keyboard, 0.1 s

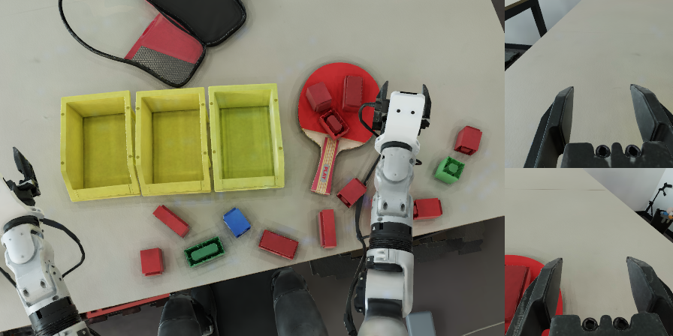R 260 754 346, 24 17 96, 96 -18 -21, 56. L -405 739 213, -46 14 88, 89 3 46, 51. Camera 838, 0 96 26, 100 0 0

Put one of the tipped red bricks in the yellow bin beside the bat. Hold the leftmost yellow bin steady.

R> a7 r11 s3 q2 x5 L> d8 r2 w6 k3 e2 l1 x1
